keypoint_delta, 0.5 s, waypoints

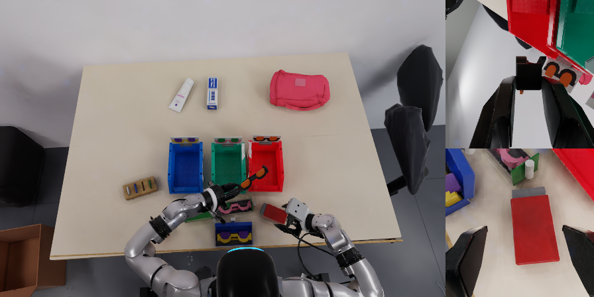R 190 970 192, -69 66 30, 46 8 88, 65. L 46 913 270, 85 31 42, -52 45 73, 21. Camera 1035, 0 91 41, 100 0 0

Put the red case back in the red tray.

R504499506524527483516515497 L500499501511492482489511512
